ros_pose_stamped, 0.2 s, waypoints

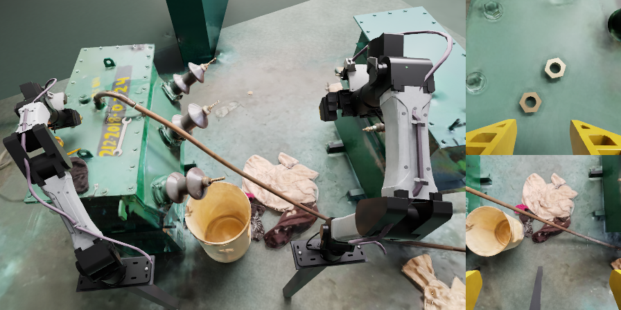R 270 -352 309, 47 -1 -88, 0 -100 1, 94. L 566 552 47, 55 6 -84, 14 -99 2, 39. Camera -193 -22 836, 56 -4 -83, -9 -100 -2
right_pose: {position: {x: 0.2696, y: -0.3516, z: 0.3086}, orientation: {x: 0.970, y: 0.000, z: 0.244, w: 0.006}}
right_gripper: {position: 0.0940}
left_pose: {position: {x: 0.5656, y: 0.5521, z: 0.0473}, orientation: {x: -0.955, y: -0.072, z: -0.286, w: 0.010}}
left_gripper: {position: 0.0391}

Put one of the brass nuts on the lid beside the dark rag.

right_pose: {position: {x: 0.2696, y: -0.3516, z: 0.3087}, orientation: {x: 0.970, y: 0.000, z: 0.245, w: 0.006}}
left_pose: {position: {x: 0.5814, y: 0.5679, z: 0.0479}, orientation: {x: -0.952, y: -0.073, z: -0.297, w: 0.019}}
left_gripper: {position: 0.0383}
